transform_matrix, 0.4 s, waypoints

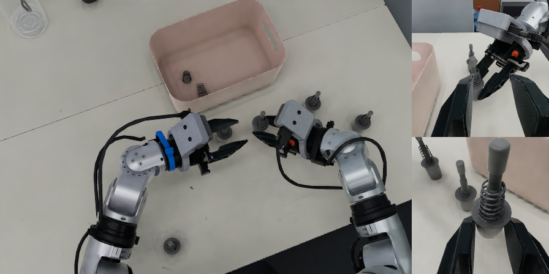R 334 -179 63, 62 61 -50, 70 -71 -1, 26. L 313 -117 148, 5 -98 -18, -100 -5 2, 33. Camera 73 17 954, 29 -10 -95, -32 -95 0
right matrix: 0.361 0.700 0.616 0.334 0.340 -0.714 0.612 -0.179 0.869 -0.012 -0.495 0.063; gripper: 0.026
left matrix: 0.030 -0.998 0.047 0.313 -0.182 -0.052 -0.982 -0.117 0.983 0.020 -0.183 0.148; gripper: 0.033

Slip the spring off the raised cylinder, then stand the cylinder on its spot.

right matrix: 0.312 0.786 0.534 0.312 0.363 -0.618 0.697 -0.164 0.878 -0.024 -0.479 0.110; gripper: 0.012
left matrix: 0.018 -0.999 0.039 0.313 -0.190 -0.042 -0.981 -0.124 0.982 0.011 -0.191 0.150; gripper: 0.034
